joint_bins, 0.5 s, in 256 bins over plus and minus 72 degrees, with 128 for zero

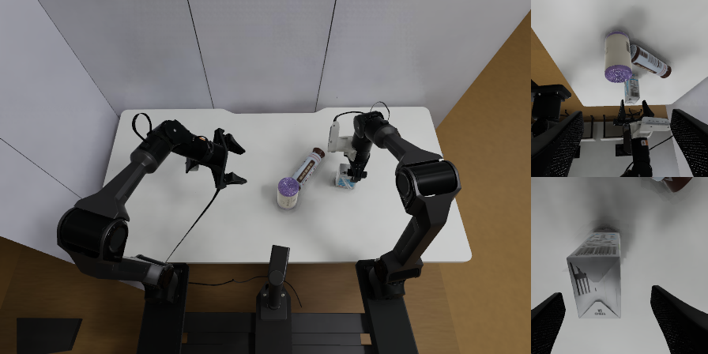R joints 7 103 -68 -5 59 -68, 328 -264 110, -4 -7 -100, 98 -19 -3, 82. L joints -18 82 -62 -43 61 -92, 262 84 250, 6 -67 -74, 100 5 4, 84. Camera -151 12 992, 45 1 -89, -1 -100 -1

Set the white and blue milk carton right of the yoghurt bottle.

128 122 124 128 134 129 209 128 128 128 128 128 128 218
